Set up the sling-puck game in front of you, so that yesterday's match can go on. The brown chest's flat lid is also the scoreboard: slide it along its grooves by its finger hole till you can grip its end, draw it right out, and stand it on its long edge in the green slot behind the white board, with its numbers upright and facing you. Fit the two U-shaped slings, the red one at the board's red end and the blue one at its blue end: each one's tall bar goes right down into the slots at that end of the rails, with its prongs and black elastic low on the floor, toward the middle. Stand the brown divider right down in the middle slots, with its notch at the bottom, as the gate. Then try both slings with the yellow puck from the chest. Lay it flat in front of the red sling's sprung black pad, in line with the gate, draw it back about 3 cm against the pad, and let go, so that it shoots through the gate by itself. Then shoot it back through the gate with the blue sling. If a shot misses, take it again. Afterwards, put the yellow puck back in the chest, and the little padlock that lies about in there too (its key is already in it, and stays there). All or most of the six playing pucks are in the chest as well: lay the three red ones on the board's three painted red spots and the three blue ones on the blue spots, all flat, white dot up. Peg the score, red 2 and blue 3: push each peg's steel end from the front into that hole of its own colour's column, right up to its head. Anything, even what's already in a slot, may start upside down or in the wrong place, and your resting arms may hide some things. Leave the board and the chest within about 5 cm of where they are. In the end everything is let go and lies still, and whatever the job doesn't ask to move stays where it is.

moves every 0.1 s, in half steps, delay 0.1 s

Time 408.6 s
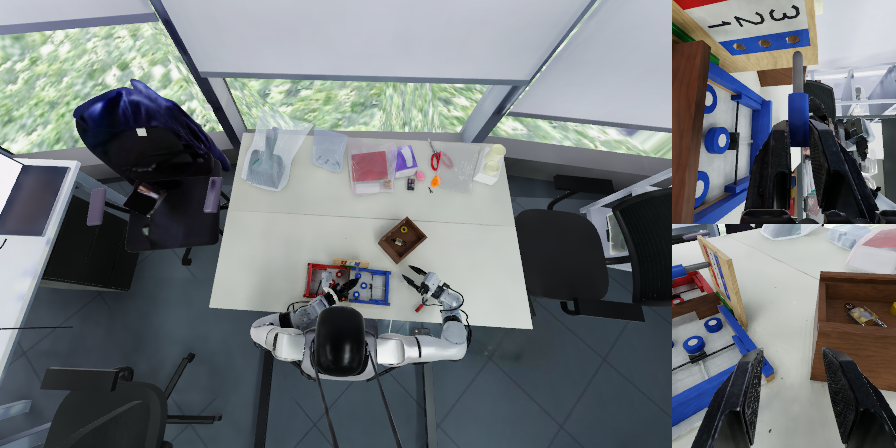C571 R564760296425523562564502577038e584721236 L521760287580519557524403498013e439753245

hold
hold
hold
hold
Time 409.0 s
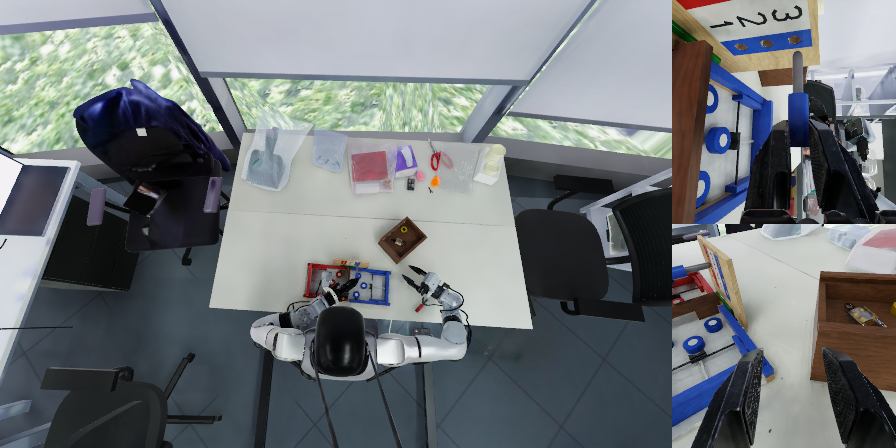C571 R564760296425523562564502577038e584721236 L521760287580519557524403499013e439753245

L500502500
L499504502
L499504502
L500502503
hold
L500500503e506508487
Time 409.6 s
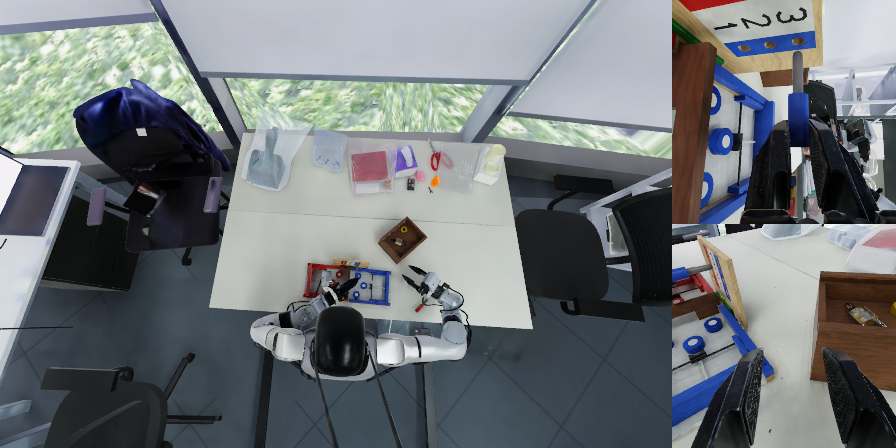C571 R564760296425523562564502577038e584721236 L520761288580519557524403499013e439754245

Le506508487
hold
L499500504
L499502504
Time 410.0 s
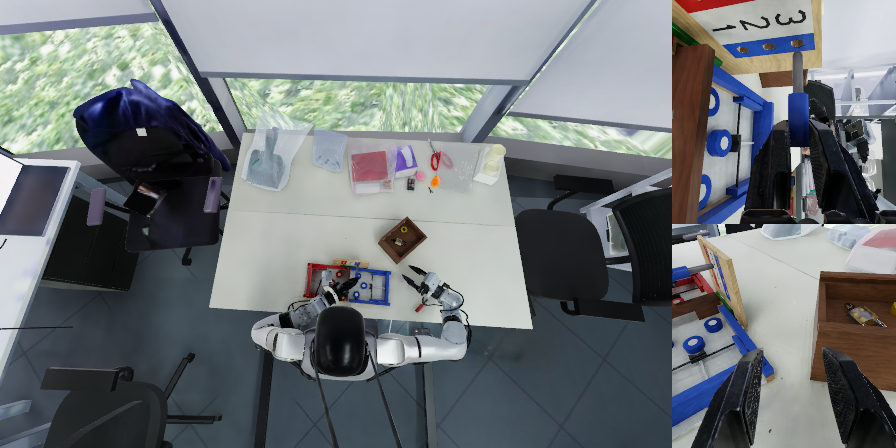C571 R564760296425523562564502577038e584721236 L520761288580519557524403499013e440754244

L501502506
L502500504
L502500504
L501500506e508508489
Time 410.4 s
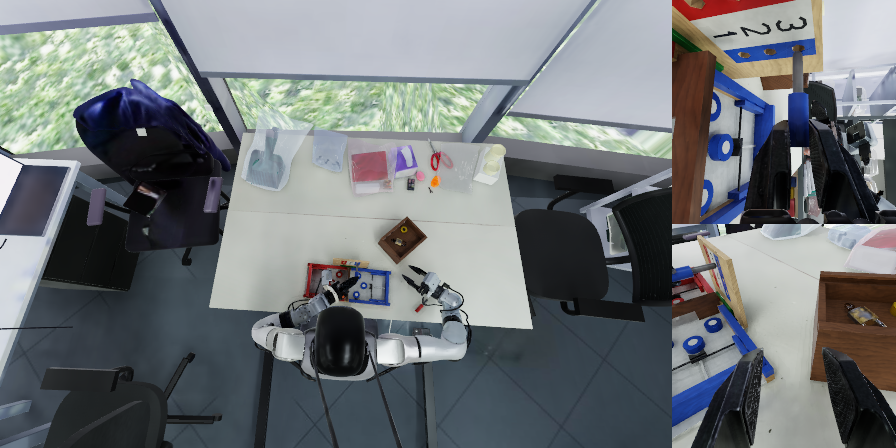C571 R564760296425523562564502577038e584721236 L521761289580519557524403498013e440754244

L501500506e509510487
L501500506
L500502507
L500502507
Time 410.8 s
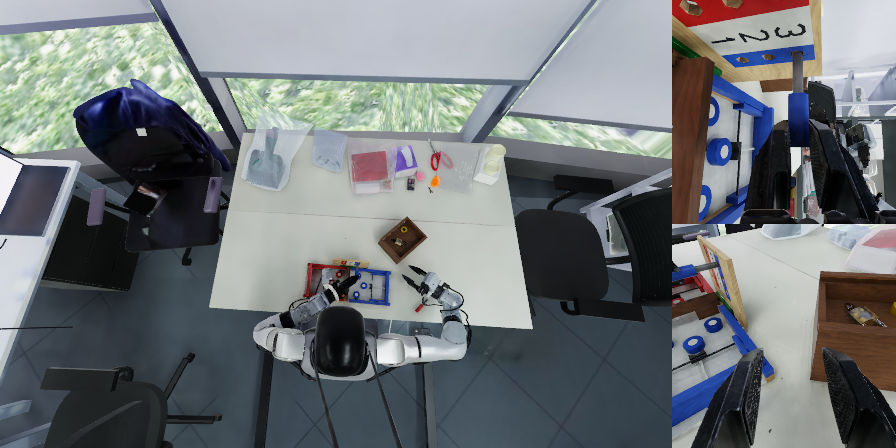C571 R564760296425523562564502577038e584721236 L521761290580519557524403499013e441755243

L501500508
L501500508e510508492
L501500506e509508491
hold
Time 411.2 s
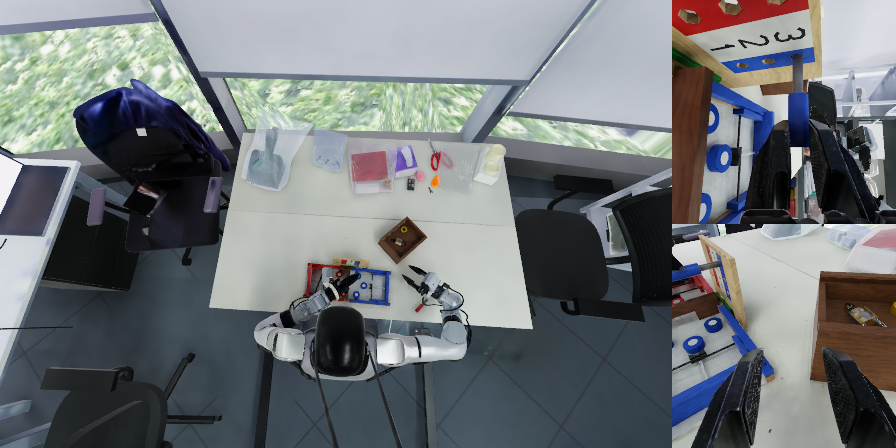C571 R564760296425523562564502577038e584721236 L521760292580519557524403499013e442756243

hold
hold
hold
L501500506494498501490
L501498513490498500490
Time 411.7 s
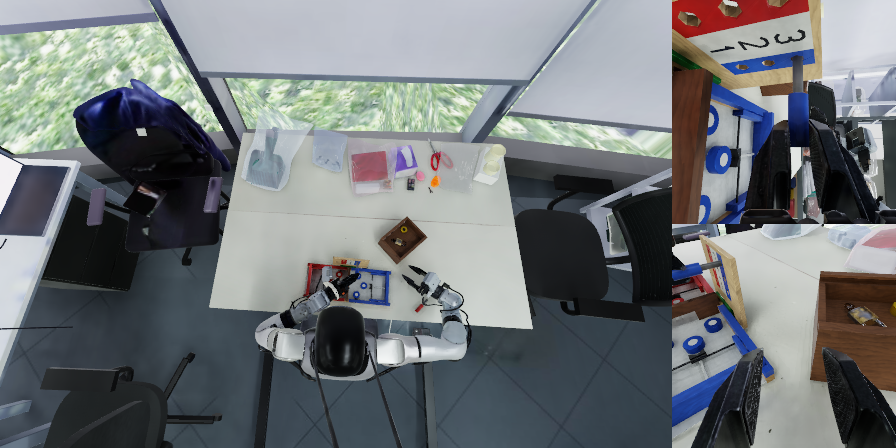C571 R564760296425523562564502577038e584721236 L521761292580520557525403500013e443756244

L501498516490500500490
L502498518493500500490
L502500518e516510499
L502502518e519512494
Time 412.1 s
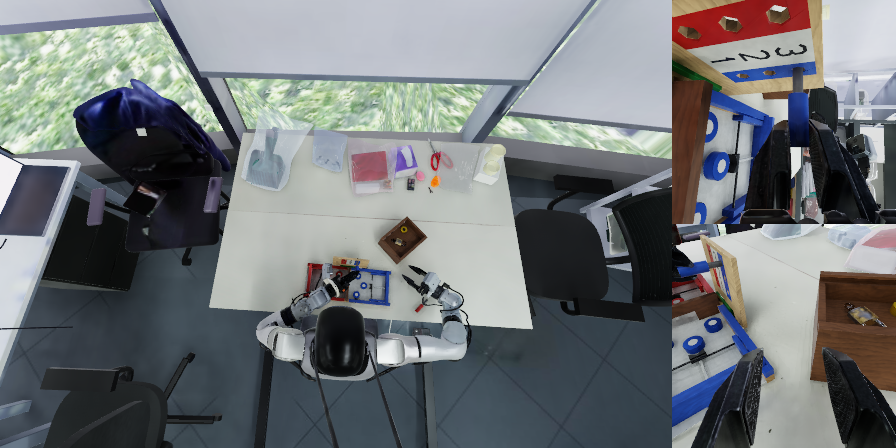C571 R564760296425523562564502577038e584721236 L521760295580522556524403504013e444757245

L500500514
L499502512
L501500513
L501500513e518510495
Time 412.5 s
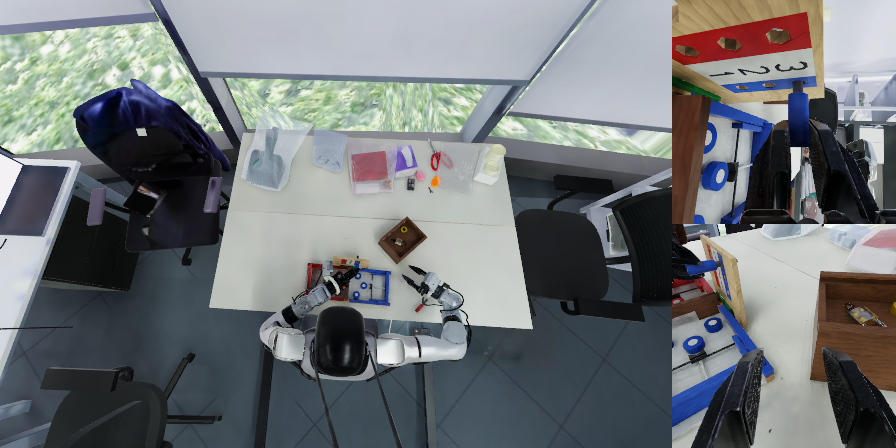C571 R564760296425523562564502577038e584721236 L521760297580522556525403503013e446758244

L500500510e520512489
L500500507
L500500507
L501500506
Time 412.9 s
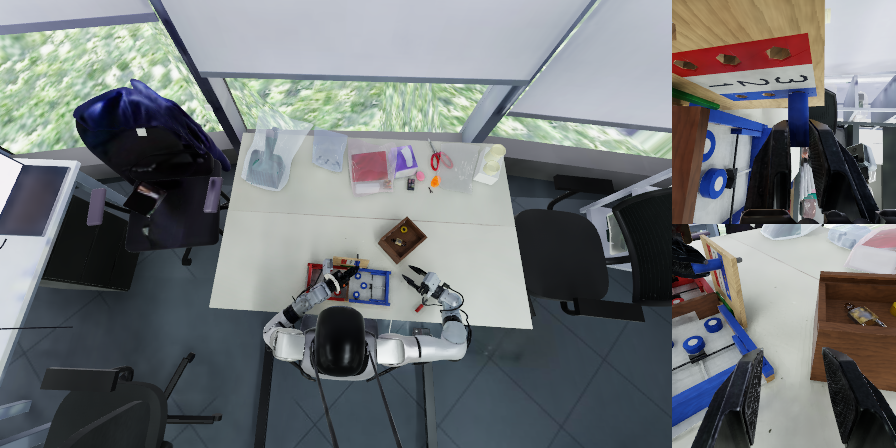C571 R564760296425523562564502577038e584721236 L521760298580522556524403504013e448759243

L501500506e513506495
Le513506492
hold
hold
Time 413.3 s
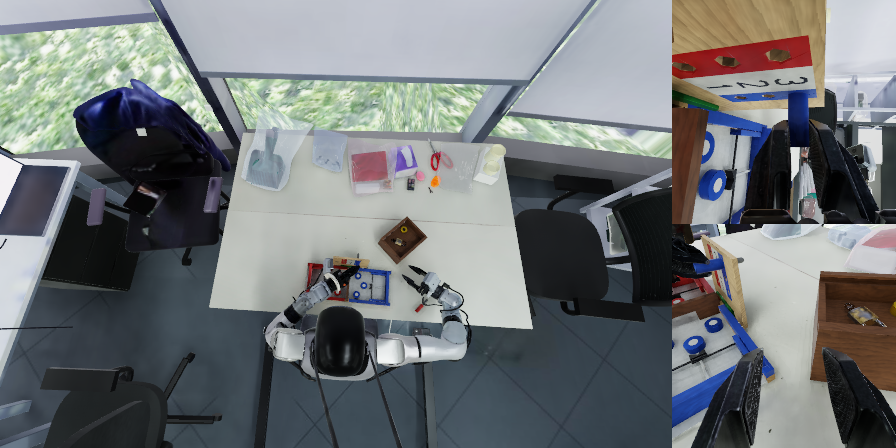C571 R564760296425523562564502577038e584721236 L522760298580522555524403504013e450760243

hold
hold
L499500502498498499520
L499500502498498499520
L500500500500500500516
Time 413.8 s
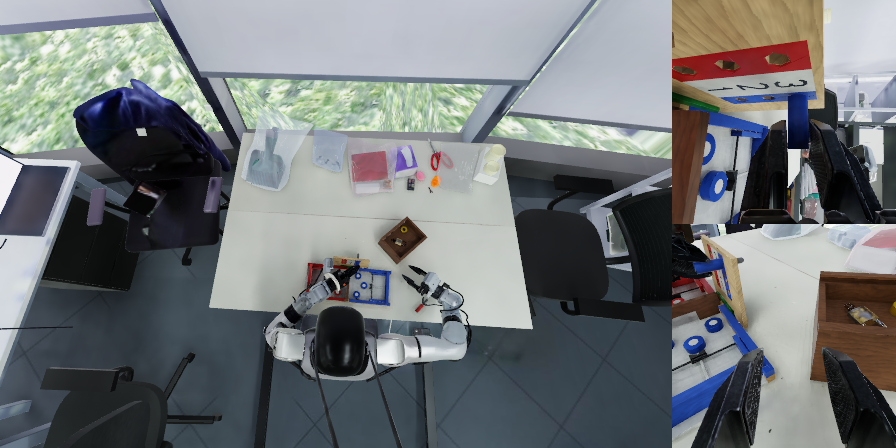C571 R564760296425523562564502577038e584721236 L521760299579522557524403504029e450760243

L503500495
L503502495
L503500495
L503500495
L503500495
L503500495
L503500495
L503500495
L503500495
L503500495
L502500497
hold
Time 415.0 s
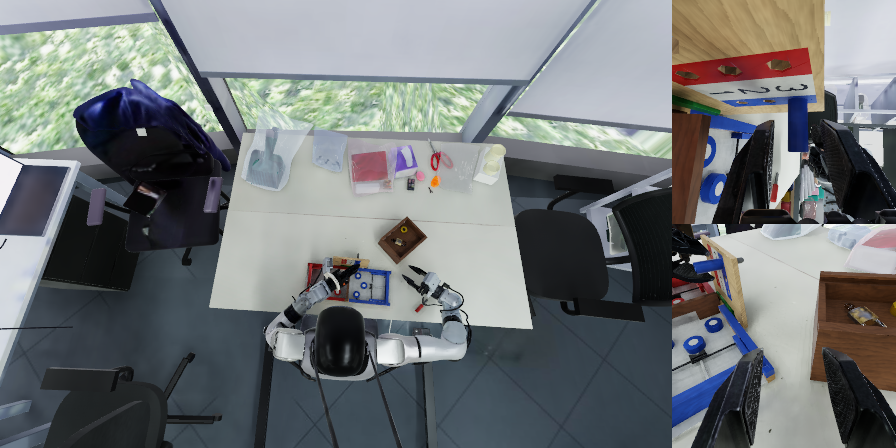C571 R564761296425523562564502577038e584721236 L521760299579522556524403504031e449760242

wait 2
R504504498501490488492 L486496488
R507506497502480477492 L473492479
R512512494501474467495 L456482469507502505507
R511516488501472464500 L449472464514504508507
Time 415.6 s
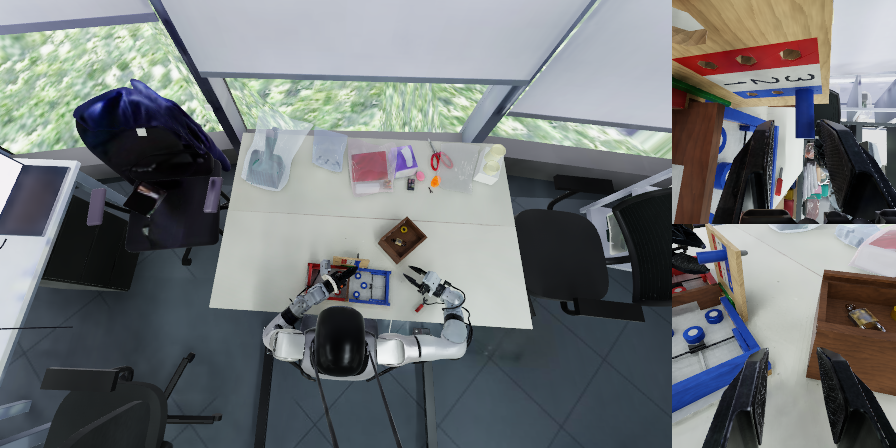C571 R565761295423533554555493583031e584720238 L516760295579524556528404502035e444757238

R510520485498472464500 L444470465524508514500e452472457
R510520485498470464500 L445468471532510517500e453466459
R510520485496470463500 L443472480538510522500
R510520482498470462500 L440478485540510526500
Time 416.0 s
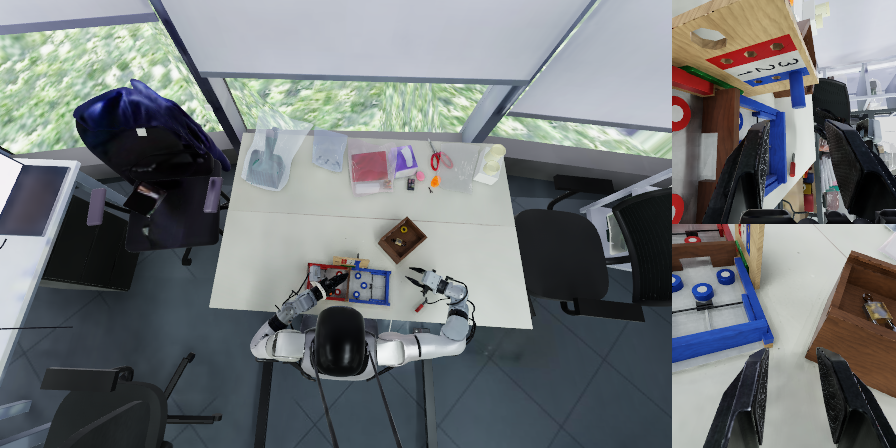C571 R567763294423547542540484590031e584720240 L507757290580524555537408487037e437752233

R509522480496470461500 L441482490540510523500
R513520482496472461500 L440484492540510523500
R511518481495472462500 L440486499540508526500
R512518479496472463500 L438488501540508526500
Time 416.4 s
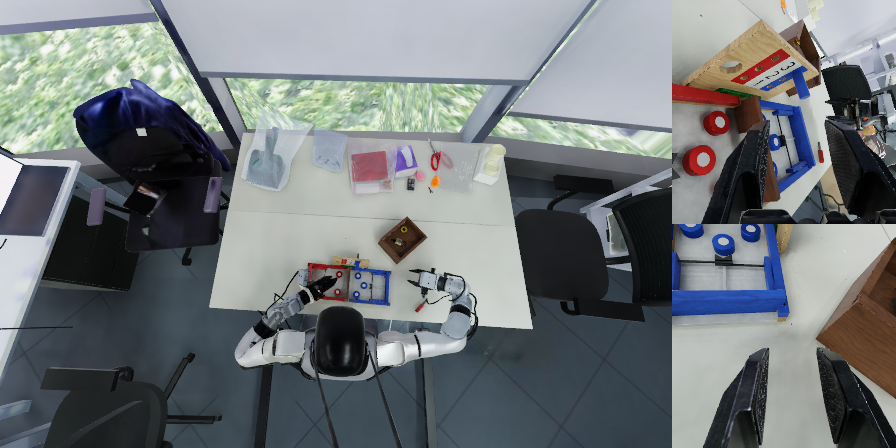C571 R569767290430567526517479596031e584717242 L495756287580524555549421463037e429742227

R511518478495470465500 L439490506542510527500
R511518478495468465500 L437494510541510529500
R512516476495468465500 L434498514541508529500
R513516475495468465500 L431500518539506528500
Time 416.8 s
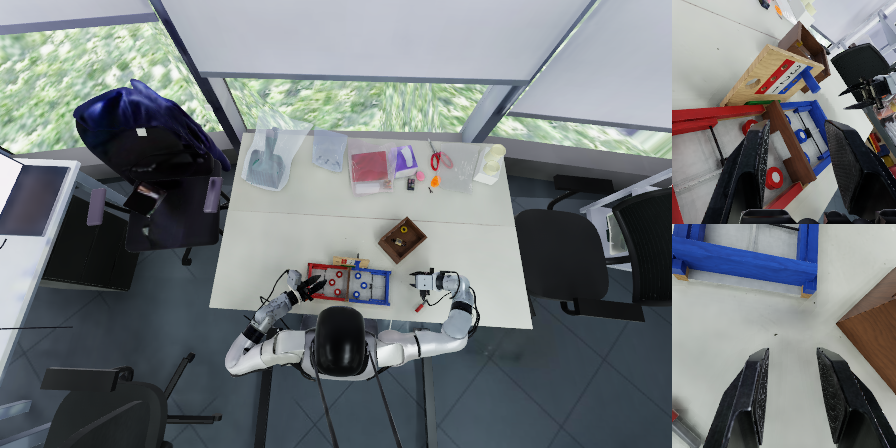C571 R570769287441579514497480598031e583715243 L487755287580523555555437446037e426736223

R511516474495468465500 L431502522541506529500
R512514472495468465500 L432504523540508530500
R513512468495468465500 L430506527540508530500
R513510468497466466500 L432510528540508530500
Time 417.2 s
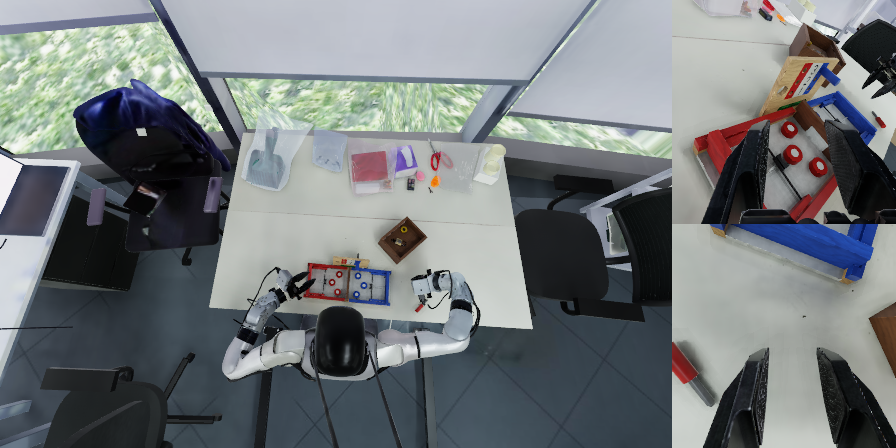C571 R573771282457590502475486596031e583711242 L477756290580522555559460430037e426734221

R513510465497466469500 L431512532540506530500
R515508464497464469500 L431514535540506530500
R518504461499464470500 L431518539536506528500
R517500458501464471500 L435522540533506526500
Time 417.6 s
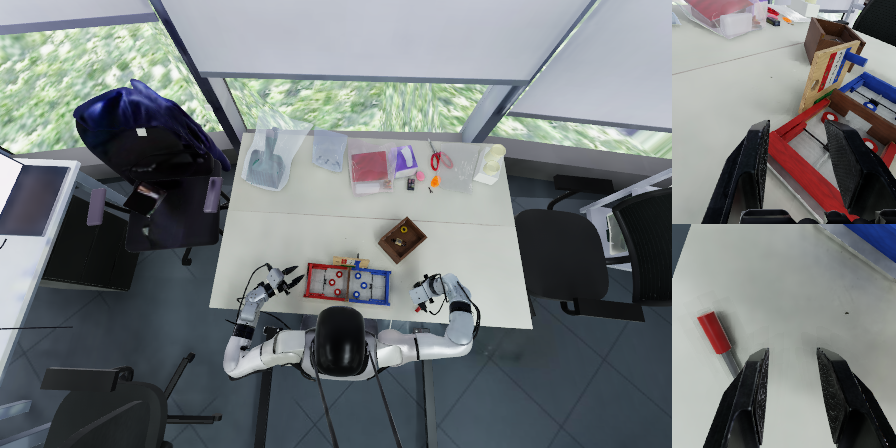C571 R576773275475597493454495589031e583707240 L467758296580522556559487421037e426736224

R511498471501474481500 L453518528522502518500
R508498471502476487500 L472512512510500510500
R508496471504478491500 L486504502504498505500
R514494466504478488500 L489496505
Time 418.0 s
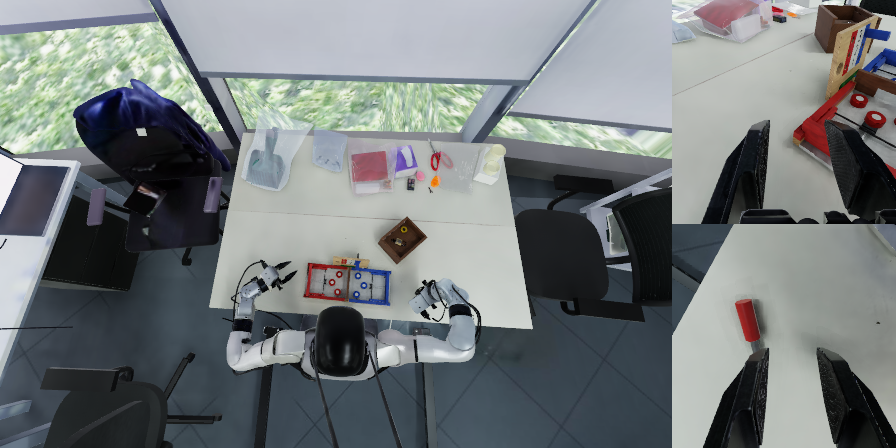C571 R579771270487599492442499581031e582702237 L462761299580523556558498418037e427739227

R509498470501480491500 L491494506
R505500479501486496500 L492494504
R504506483500490497500 L492494504
R503512485500494497500 L492494504
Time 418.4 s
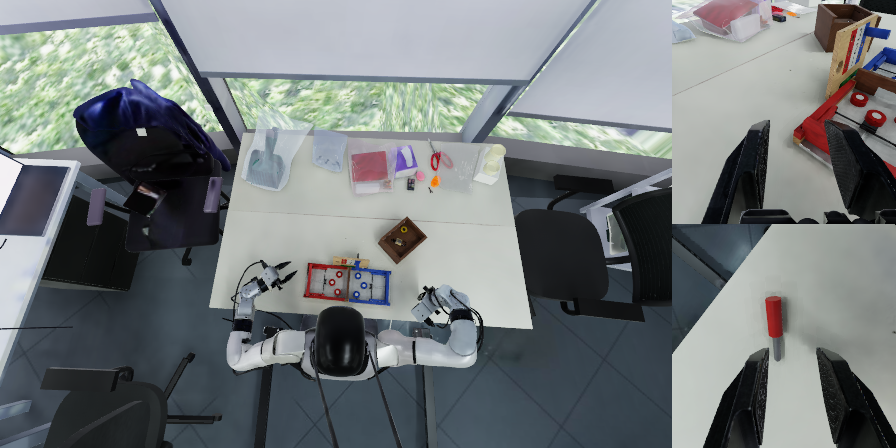C571 R580771266491599493435500576031e581699234 L462761299580523556558498418037e427739227

R503516485500494497500 L489496505
R505516486 L489496505
R505516486500496497500 L489496505
R504512488 L489496505
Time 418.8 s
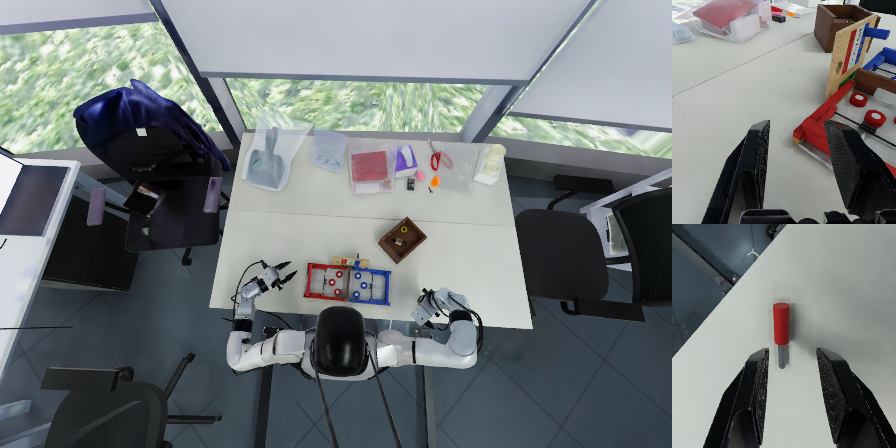C571 R580773264492599493433500574031e581698234 L462761299580523556558498418037e427739227

R504508491 L491496506
R503504495 L492496504
R503502495 L493496503
R502502497 L493496503
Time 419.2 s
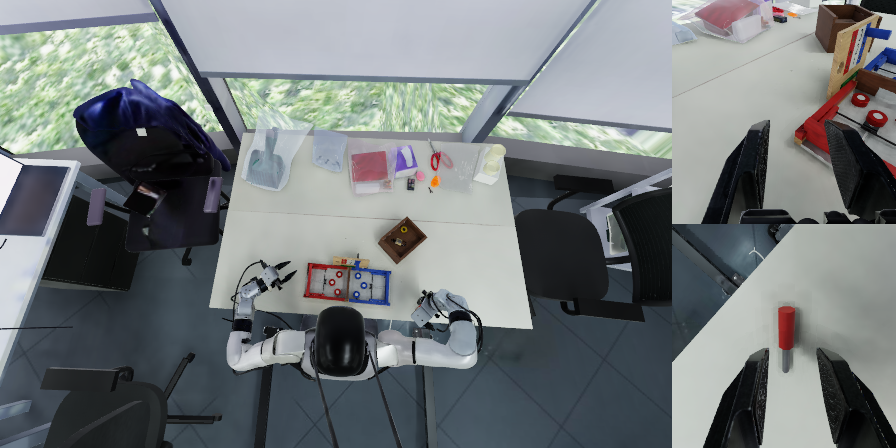C571 R580774263493599493432500573031e581698234 L462761299579523556558499419037e427739227

R502502497 L496498502
R502502497 L496498502
R502502497 L496498502
R502502497 L496498502
R502502497 L496498502
R502502497 L496498502
R502502497 L496498502
R502502497
hold
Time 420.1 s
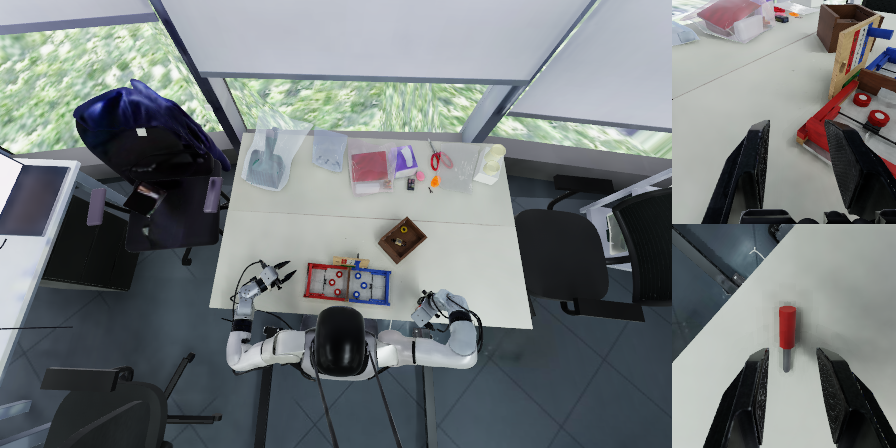C571 R581774263493599492432501573031e581698234 L461761299579523557559499419037e426739227

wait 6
R496514495
R496524492
R494530491
R496518495
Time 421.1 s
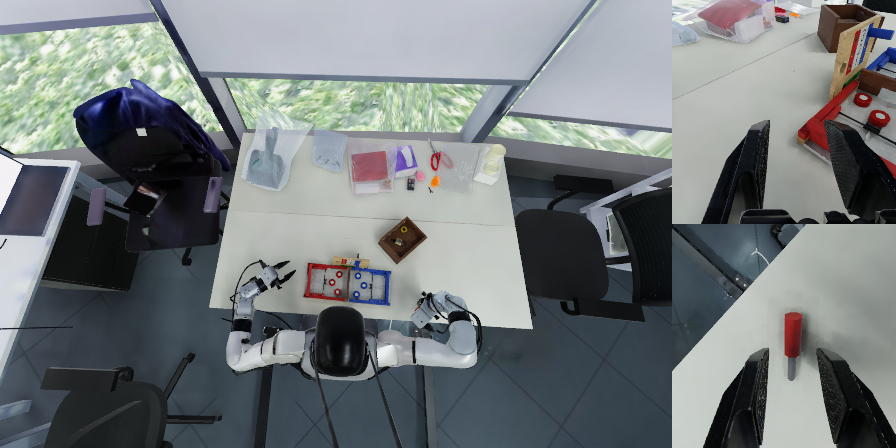C571 R580777262493599492432501574031e581699234 L461761299579523557559499419037e426739227

R497516498
R498514499
R498518499
R498512499
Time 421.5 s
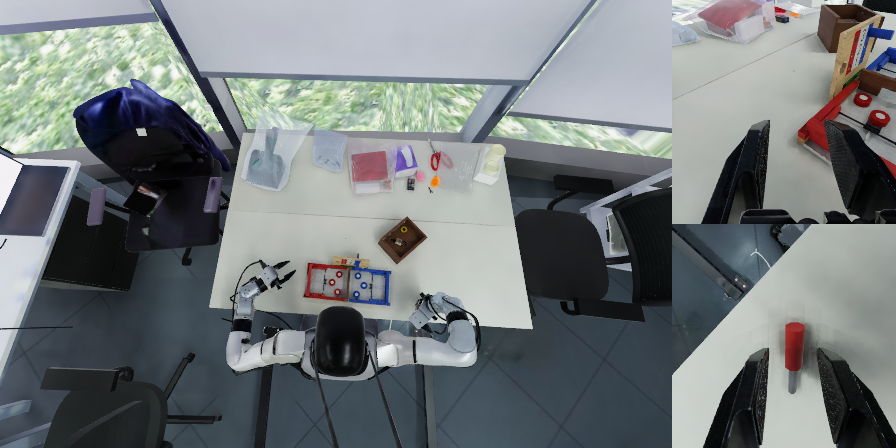C571 R580780261493599492432501573031e582700235 L461761299579523557559499419037e426739227

R498512499
R498514499
R498514499
R498510499
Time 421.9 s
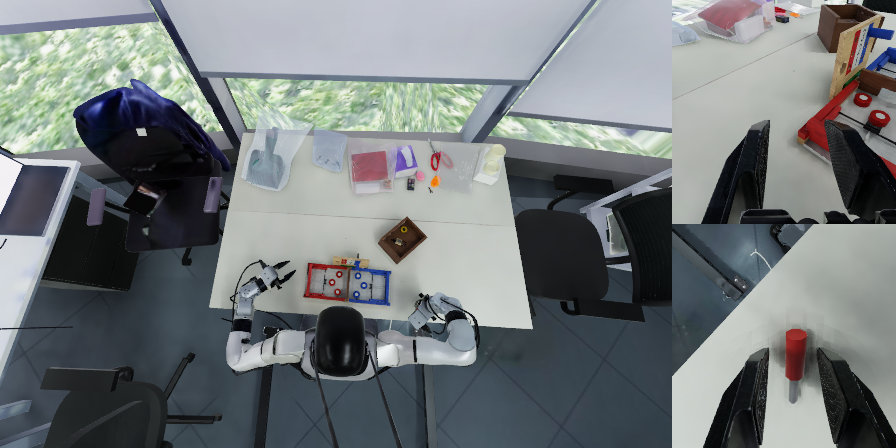C571 R580782261493599492432501573031e582701235 L461761299579523557559499419037e426739227

hold
hold
hold
hold
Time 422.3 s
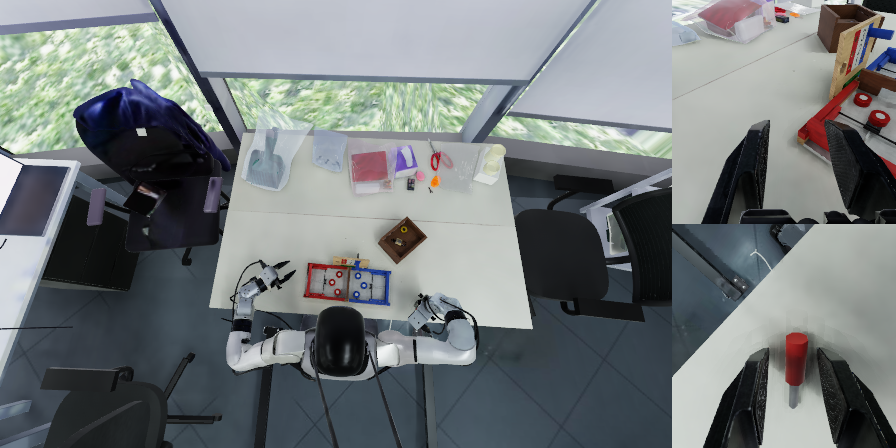C571 R580782261493599492432501574031e582702235 L461761299579523557559499419037e426739227

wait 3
R498500499500500500469
R498500499500500500469
R500498500500500500483
R500498500500500500488
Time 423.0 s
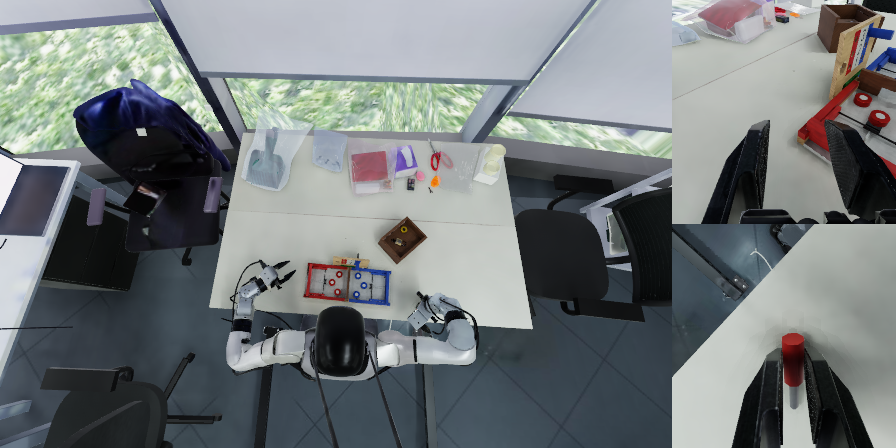C571 R580783261493600493432501574012e582701235 L461761299579523557559499419037e426739227

R500498500500500500488
R500498500500500500488
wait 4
R500482500
R500464500
R481454523504500508490
R458458549507498517490
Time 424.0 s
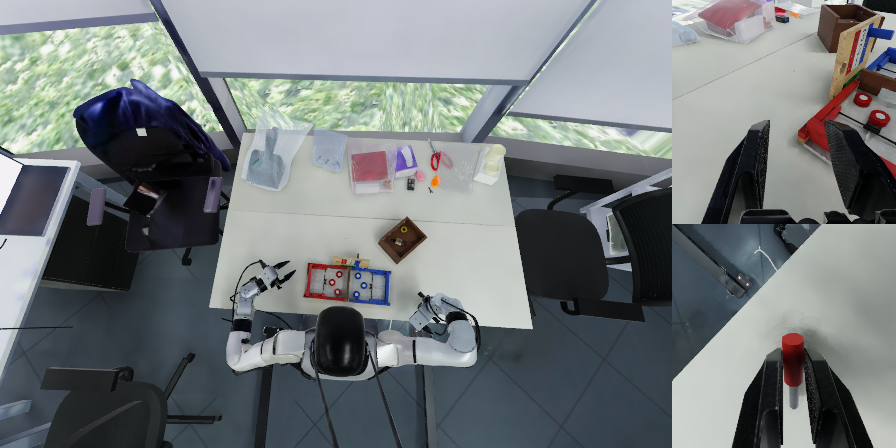C571 R580778261494600492432502573012e582700235 L461761299579523557559499419037e426739227

R458470549507498517490
R451474546508496520490
R442474545508494520490
R428472550510492524490
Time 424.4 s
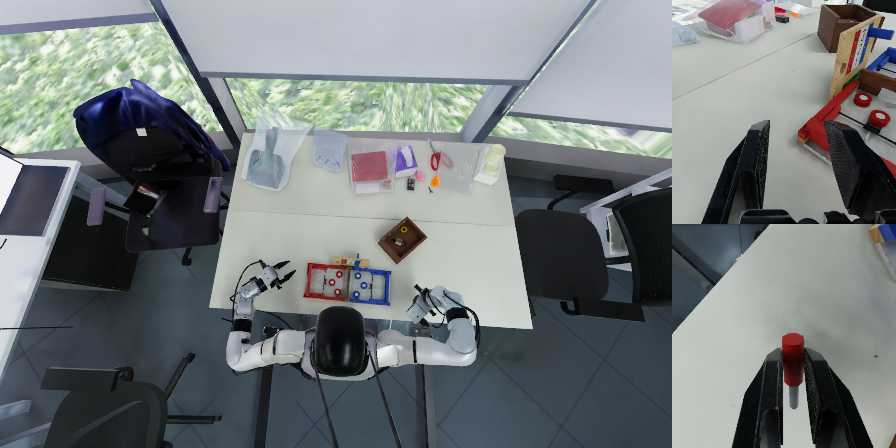C571 R572773269484599495430492571012e582701236 L461761299579523557559499419037e426739227

R449478538507496517490
R441478525506492516490
R430476519505490518490
R411472518505486521490
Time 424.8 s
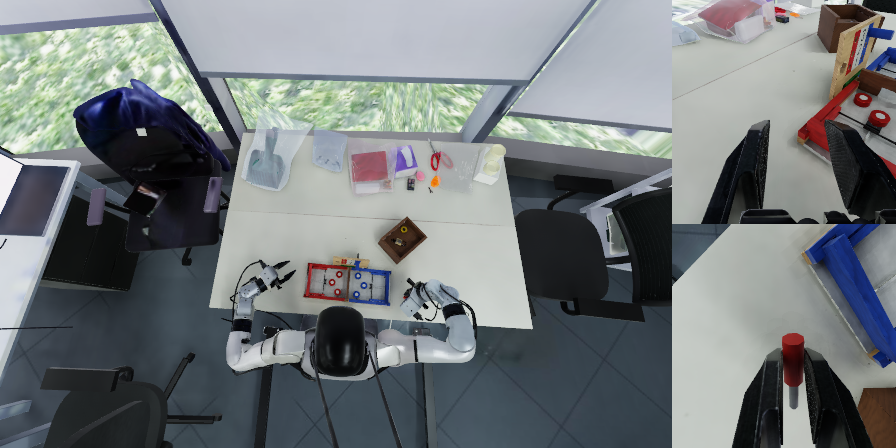C571 R562770273475597497428483567012e582703237 L461761299579523557559499419037e426739227

R434480514504490515490
R433480504504488512490
R427480500502486511490
R410476496502480514490
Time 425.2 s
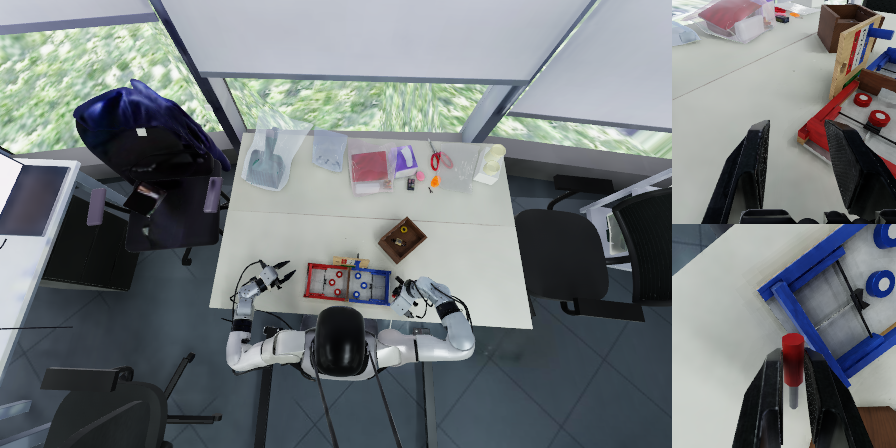C571 R551767274468595495424478561012e583705239 L461761299579523557559499419037e426739227

R433482497500486510490
R435484496501484506490
R425486496500482503490
R410484493502476504490
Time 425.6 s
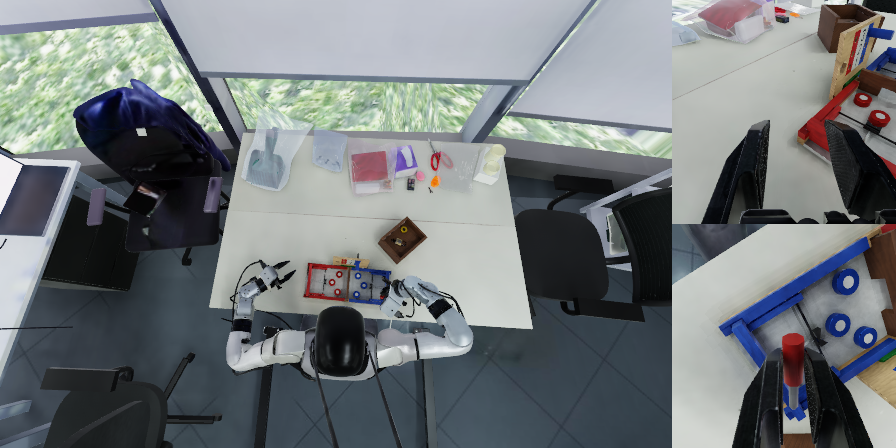C571 R538765273466593492419475552012e583708243 L461761299579523557559499419037e426739227

R437488495502484501490
R440490502502484497490
R433494509505480493490
R424494510505476493490
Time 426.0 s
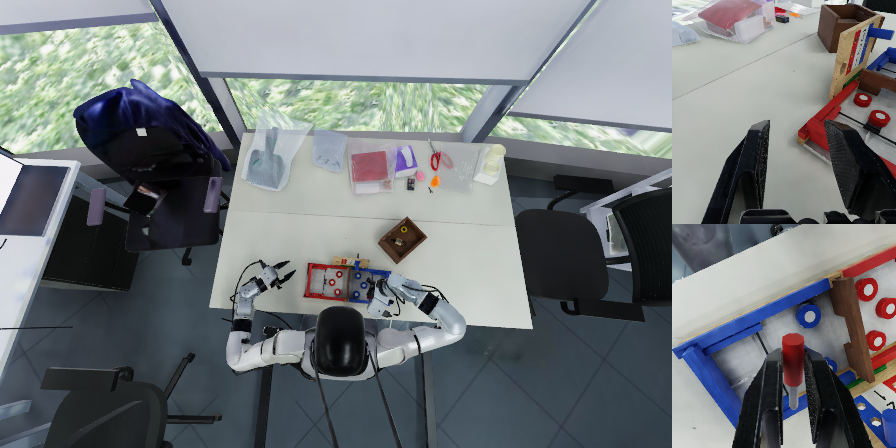C571 R524763273467594487412474539012e578716255 L461761299579523557559499419037e426739227

R435502523508478489490
R440506533509478487490
R446508543512482486490
R467504530510490490490e458486546
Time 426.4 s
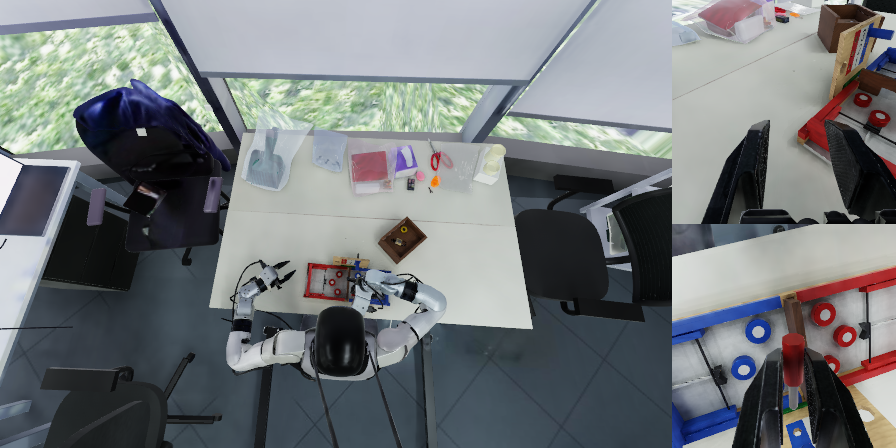C571 R514764277475596487406479526012e571720266 L461761299579523557559499419037e426739227

R477504533510492492490e467476533
R480506532509492494490
R472506529505490496490
R478502528508492496490
